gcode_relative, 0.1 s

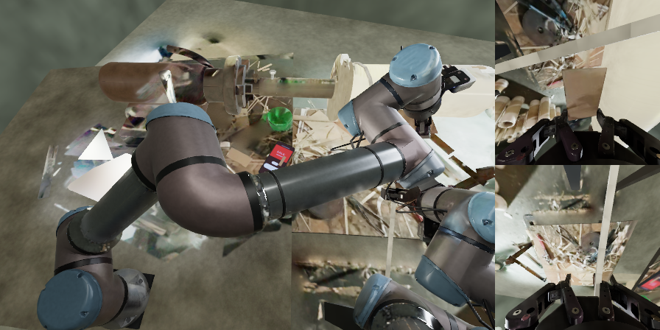R 362 -359 110, 51 0 -86, 0 100 0, 50. L 544 -421 212, 26 -57 -78, 94 -3 34, 64. Camera 74 -7 744, 47 12 -88, 12 -99 -7

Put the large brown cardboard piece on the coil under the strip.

T1 G91 G1 X0.0 Y0.0 Z0.0 A0.0 B0.0 C0.0 S50.2
T2 G91 G1 X-0.4 Y9.6 Z-0.9 A0.0 B0.0 C0.0 S49.8
